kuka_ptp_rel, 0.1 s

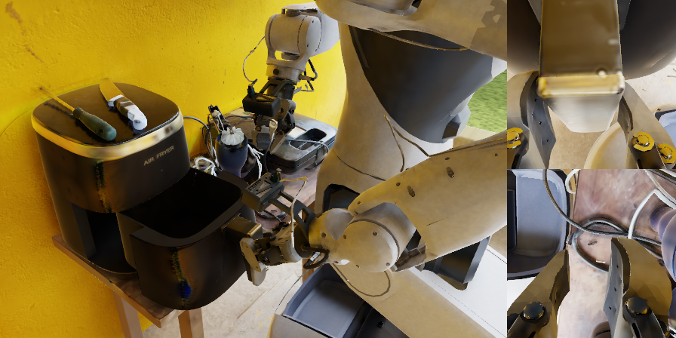R joints -27 -69 -1 -111 -25 -5 69, 244 97 196, -5 42 -91, 99 12 0, 22. L joints 169 -92 -97 -120 86 -7 15, 125 302 129, 85 5 -52, 5 -100 0, 42. Camera -204 737 619, 52 -68 -52, -80 -61 0

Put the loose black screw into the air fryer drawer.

R: PTP_REL {A1 -0.12, A2 1.64, A3 -1.00, A4 0.00, A5 -0.88, A6 -2.91, A7 -1.04}
R: GRIP(21.9)
L: GRIP(0.0)
